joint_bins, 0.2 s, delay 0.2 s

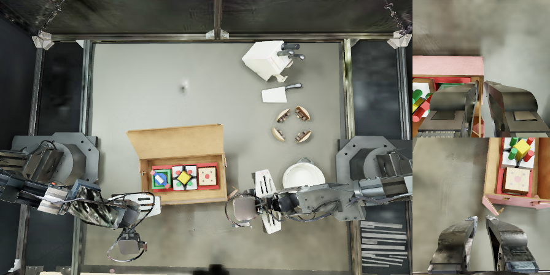R joints 14 -3 39 -7 22 9, -92 -81 96, -10 53 -84, 98 20 0, 12. L joints -24 -5 40 1 57 62, -97 213 72, 0 0 -100, -10 99 0, 5. Camera 4 4 860, 10 3 -99, 2 -100 -3

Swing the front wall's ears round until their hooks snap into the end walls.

128 128 128 127 127 129 44 128 128 128 128 128 128 0
